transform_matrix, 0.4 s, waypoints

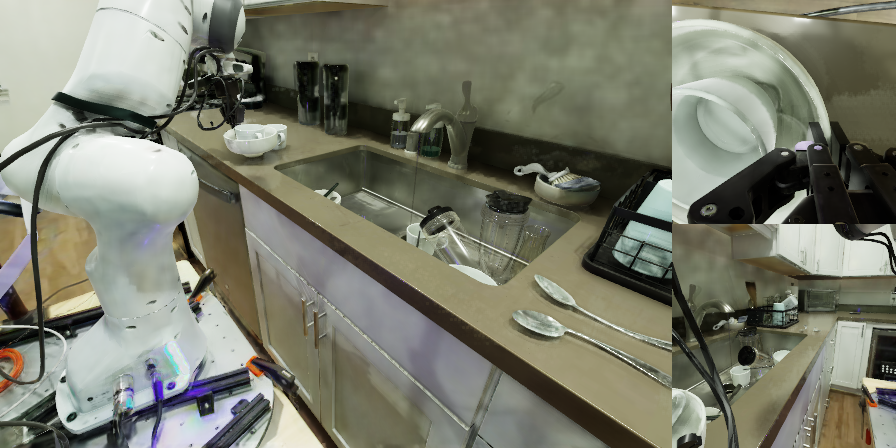R 419 542 68, 2 -18 -98, -8 98 -18, 10. Camera -18 -491 345, 55 66 -50, 77 -64 0
matrix: -0.997 -0.079 0.016 0.419 -0.081 0.980 -0.179 0.542 -0.002 -0.180 -0.984 0.068; gripper: 0.010

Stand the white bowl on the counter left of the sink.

matrix: -0.997 -0.076 0.009 0.417 -0.077 0.981 -0.181 0.547 0.005 -0.181 -0.983 0.057; gripper: 0.000
